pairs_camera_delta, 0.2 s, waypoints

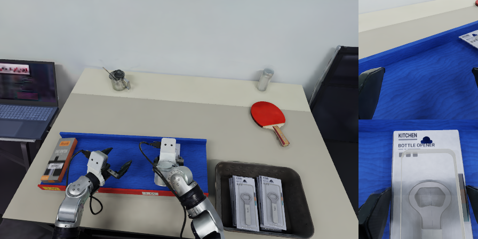R -34 142 771, 4 -7 100, 100 6 -3, 68. L -202 124 724, 51 -48 71, 84 46 -29, 80. Camera 774, 3 -63 -78

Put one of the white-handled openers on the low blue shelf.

R: position x=+1 y=+4 z=+3 rotation rx=-0.4 ry=+0.3 rz=+0.4 grip=+12
